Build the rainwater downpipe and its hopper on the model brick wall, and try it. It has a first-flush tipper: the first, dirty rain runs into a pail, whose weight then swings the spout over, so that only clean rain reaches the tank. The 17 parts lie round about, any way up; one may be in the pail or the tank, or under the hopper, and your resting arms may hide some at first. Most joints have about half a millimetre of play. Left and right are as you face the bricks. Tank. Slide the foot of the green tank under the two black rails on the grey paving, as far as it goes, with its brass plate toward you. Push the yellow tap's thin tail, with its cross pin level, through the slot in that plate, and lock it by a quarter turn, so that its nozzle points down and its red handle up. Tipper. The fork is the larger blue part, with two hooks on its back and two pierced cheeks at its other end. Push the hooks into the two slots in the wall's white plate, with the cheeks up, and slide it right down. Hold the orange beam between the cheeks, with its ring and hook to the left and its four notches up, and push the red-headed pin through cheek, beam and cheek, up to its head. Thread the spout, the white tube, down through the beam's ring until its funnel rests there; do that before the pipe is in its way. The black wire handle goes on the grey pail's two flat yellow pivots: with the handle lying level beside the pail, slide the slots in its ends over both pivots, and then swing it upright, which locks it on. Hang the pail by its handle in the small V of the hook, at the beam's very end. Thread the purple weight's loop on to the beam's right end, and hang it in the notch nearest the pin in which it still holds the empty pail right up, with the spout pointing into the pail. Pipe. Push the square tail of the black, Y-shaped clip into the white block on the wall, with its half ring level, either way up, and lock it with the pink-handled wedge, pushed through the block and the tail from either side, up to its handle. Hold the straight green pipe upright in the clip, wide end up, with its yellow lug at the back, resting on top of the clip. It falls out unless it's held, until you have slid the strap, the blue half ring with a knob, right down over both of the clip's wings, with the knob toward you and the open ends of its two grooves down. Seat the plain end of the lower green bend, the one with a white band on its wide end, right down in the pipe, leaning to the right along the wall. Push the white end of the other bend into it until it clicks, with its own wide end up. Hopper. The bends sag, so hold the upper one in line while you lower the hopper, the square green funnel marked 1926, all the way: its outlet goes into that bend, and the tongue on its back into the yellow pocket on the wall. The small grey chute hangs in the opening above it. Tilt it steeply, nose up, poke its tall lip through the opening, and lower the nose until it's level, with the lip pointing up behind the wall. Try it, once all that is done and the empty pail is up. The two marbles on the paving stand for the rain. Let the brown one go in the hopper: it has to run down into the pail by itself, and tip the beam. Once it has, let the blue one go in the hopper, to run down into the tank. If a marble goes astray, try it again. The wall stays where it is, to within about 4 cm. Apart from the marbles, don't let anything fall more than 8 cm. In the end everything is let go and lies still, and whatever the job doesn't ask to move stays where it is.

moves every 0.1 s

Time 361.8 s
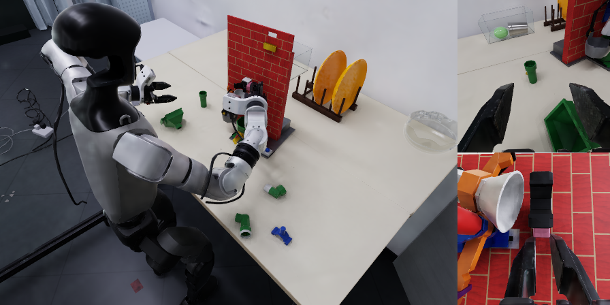C546 R520626440503503600501400503013e499634353 L454643457584527547545514412060e389597433

R498500500
R497500501
R496500501
R495500501
R495500501
R494499502
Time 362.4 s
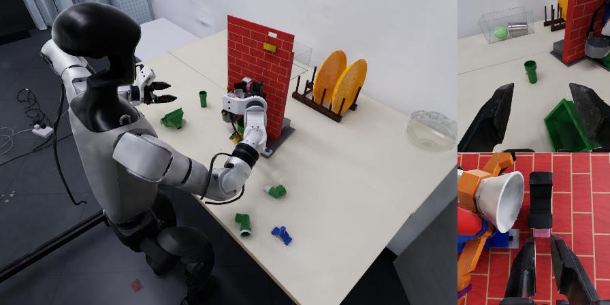C546 R520626440504504600501400503013e499634353 L454643457584527547545514412060e389597433

R493499502500498500490
R493500502
R493500502
R493499502
R493500502
R493500502
R493499502
R493499502
R493500502
R493500502
R492499502
R492500502501499500490
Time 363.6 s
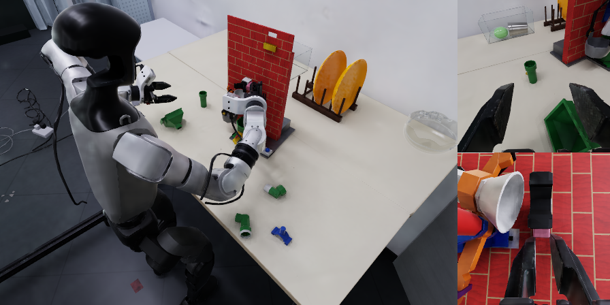C546 R520626440505504600501400504013e499634353 L454643457584527547545514412060e389597433

R492500502
R492499502
R492499502
R492500502500498500490
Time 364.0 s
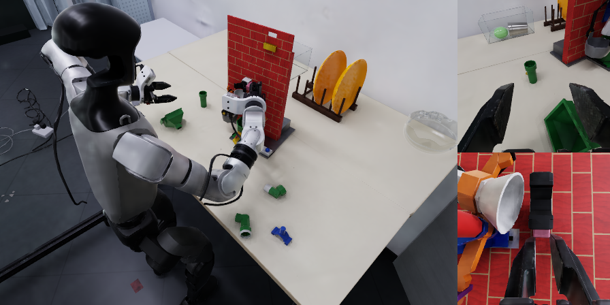C546 R520626440506503600501400503013e498635353 L454643457584527547545514412060e389597433

R491500502
R491499502
R491499502
R491500502501498500490
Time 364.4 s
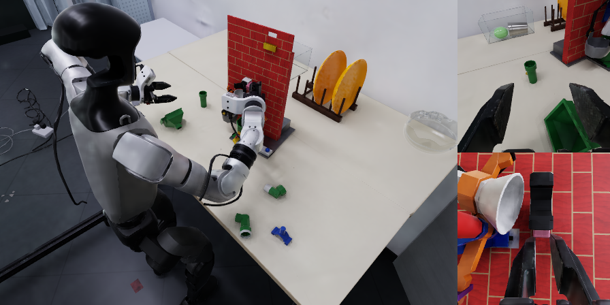C546 R520626440507504600501400504013e498635353 L454643457584527547545514412060e389597433

R491499502
R491499502
R491500503
R500500500500500500490
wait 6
R499500500500501500490
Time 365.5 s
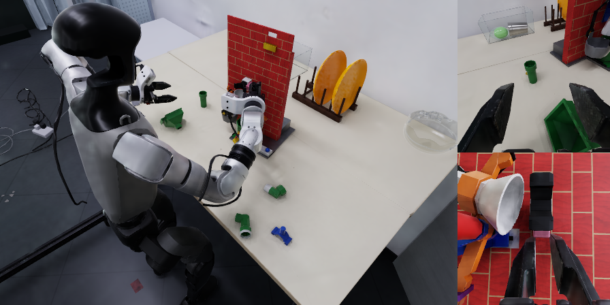C546 R520626440508503600501400503013e498636353 L454643457584527547545514412060e389597433

hold
hold
hold
R499500500500501500490
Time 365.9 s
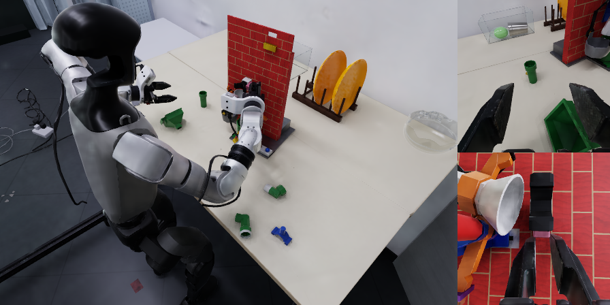C546 R520626440509503600501400503013e498636353 L454643457584527547545514412060e389597433

hold
hold
R499500500500501500490
hold
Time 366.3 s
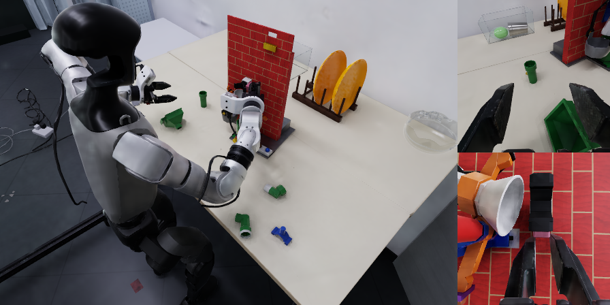C546 R520626440510503599501400503013e497636353 L454643457584527547545514412060e389597433

R498500500
hold
R498500501500501500490
hold
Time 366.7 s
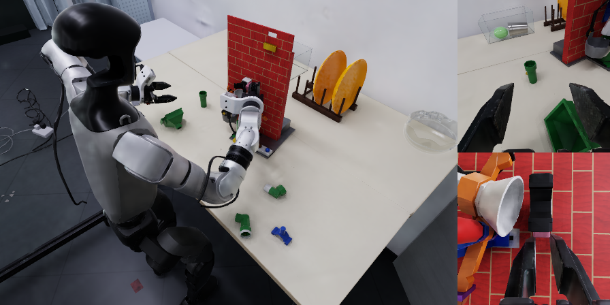C546 R520626440512503599501400503013e497637353 L454643457584527547545514412060e389597433

hold
R500500500
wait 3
R500500500500500500514
R500500500500500500510
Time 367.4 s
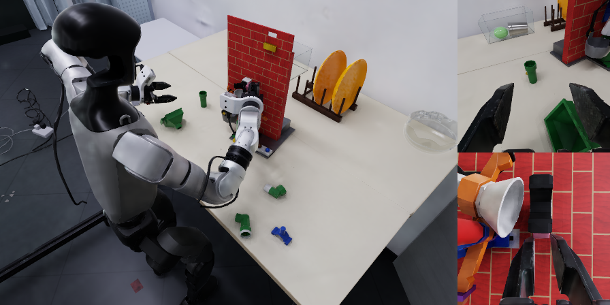C546 R518626440510503599501400503019e497637353 L454643457584527547545514412060e389597433

R500500500500500500507
R509500498500504501500
R509500498500503500500
R506500498
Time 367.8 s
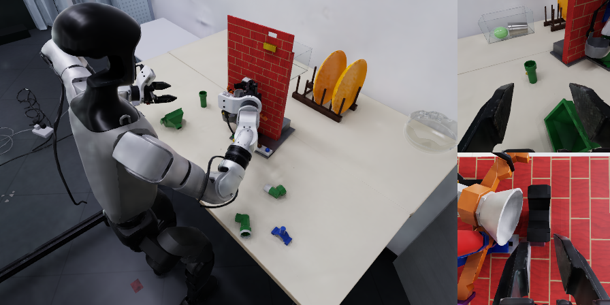C546 R518626441510503599501400503022e496637353 L454643457584527547545514412060e389597433

R504501499
R503501499
R502501499
hold
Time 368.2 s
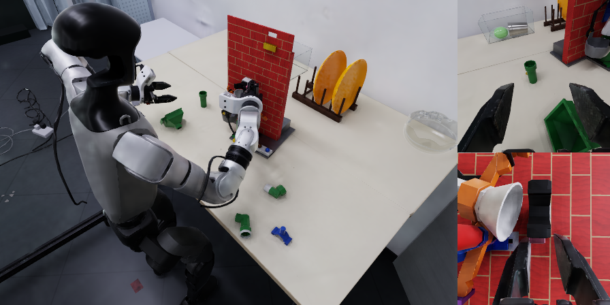C546 R519626440510503599501400503022e497637353 L454643457584527547545514412060e389597433

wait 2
R499501490 L502500502504504504500
R498501480499501500500 L504501503508508508500
R498498472501502504500 L508502505516515514484
R500494470503502507500 L510503507521520518484
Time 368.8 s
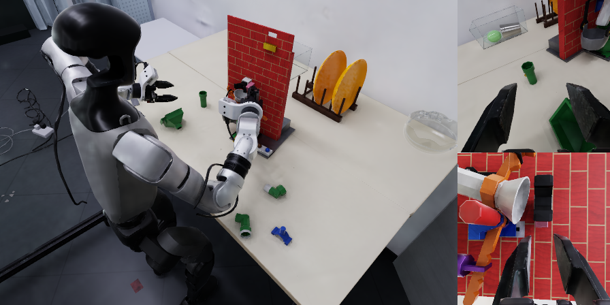C546 R519627435512504599502400504022e496639348 L456643457586530541535524409053e390595433

R511492466508507516538 L510505509525523521492
R519491464512511523538 L510506511527524523500
R526494459515514530523 L510505512528524524500
R528496455516515532505 L510504512528524523500
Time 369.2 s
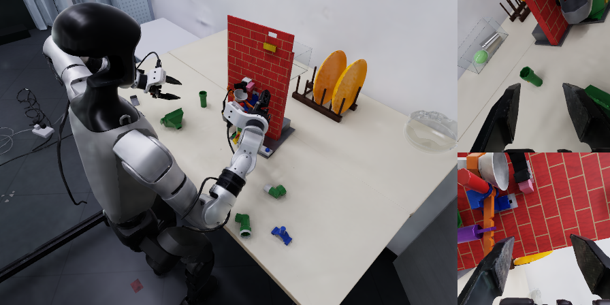C546 R527626420527497596531406488059e489644339 L461644459586544523492558419045e391595433

R528502450515516534500 L510505513527523523500
R525507447515516534500 L510504514527523523500
R519513444513516535500 L509503515528523523500
R514517443512515535500 L508502516529523523500
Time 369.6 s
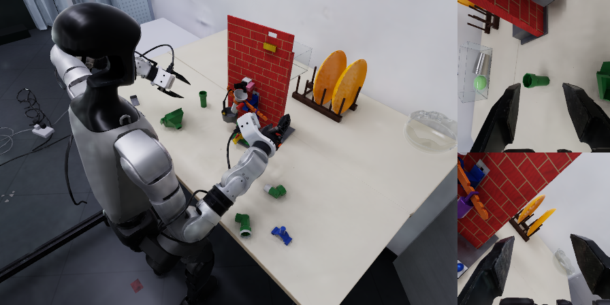C546 R535629403546496589558426467059e480648334 L465646461580559514457571444045e392600435

R505521443511513536500 L508503516529523523500
R497525444510512537500 L507503516528523523500
R486526449507509536500 L507504515528523523500
R478525455505507535500 L506506515527523524500
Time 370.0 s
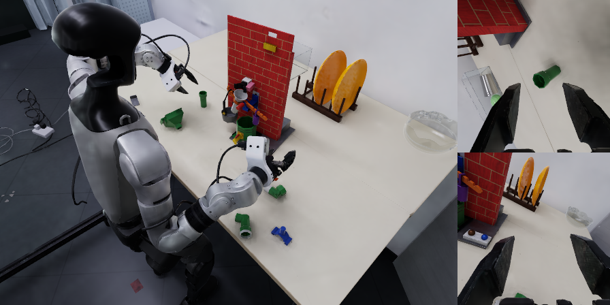C546 R535638380559513579578465447059e469650328 L470647465564575514425566493045e400607440

R476520468503504528500 L506506514527523524500
R477517478502502522500 L506505514527523524500
R485511490501500512500 L505505514527524523500
R491507496500499506500 L507504513527524523500
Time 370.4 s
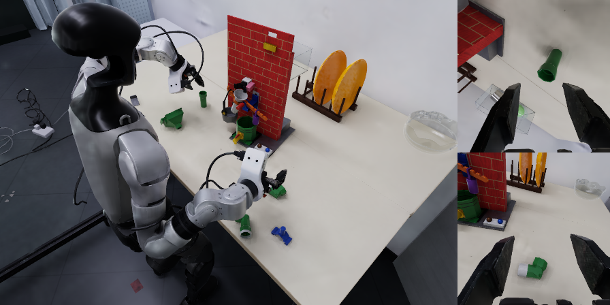C546 R530642373558524578581484444059e464650325 L473649468548585524415538535045e411608443

R495505500500499503500 L506504513525522522500
R495505500 L507503512524521521500
R495504501 L504501511519516517500
R495504501 L504499508515513513500
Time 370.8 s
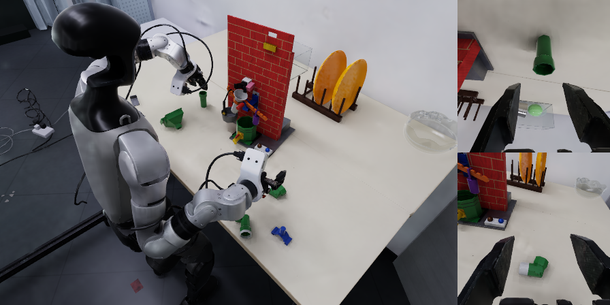C546 R529643372558524578581485444059e464650325 L475651471534587536421505562045e420607444

R496504501e498498494 L504498505508507506500
R497503501e499498494 L504496502504503501500
L505495501
L506494500
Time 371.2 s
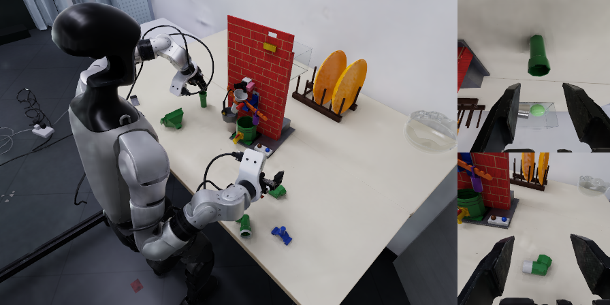C546 R528643373557525578582486445059e463649324 L474652472531587539424498565045e422607444

L505494501
L505494500
L505494500
L504495500
